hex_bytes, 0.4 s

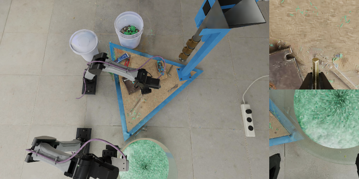R -84 815 -137, 45 89 0, -1 1 -100, 90. L 84 1009 281, 20 98 0, 18 -4 -98, 6. Camera 1111, 0 96 27, 100 0 0

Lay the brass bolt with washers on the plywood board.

80080080080080080000082989FA2E87F70B7CDFFF
